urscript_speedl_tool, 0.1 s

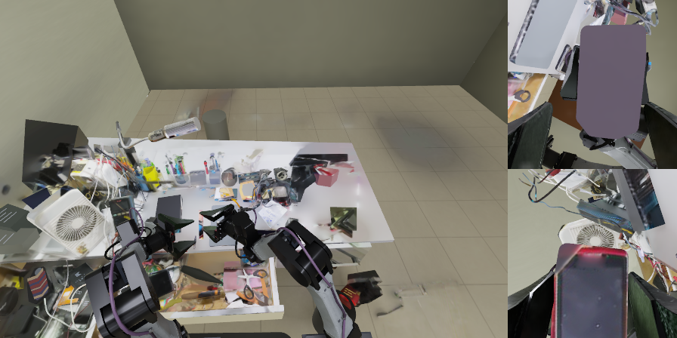R -195 776 471, -78 17 60, -5 94 -33, 65. L -237 765 417, 64 36 68, 6 -90 43, 85. Camera 886, -1 73 69, 100 1 0

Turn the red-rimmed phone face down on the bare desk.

speedl(in_tool([0.000, 0.000, 0.000, 0.00, 0.00, 0.00]), a=5) # right
rq_move(184) # right
speedl(in_tool([0.002, -0.003, -0.003, 0.00, 0.00, 0.00]), a=5) # left
rq_move(2) # left
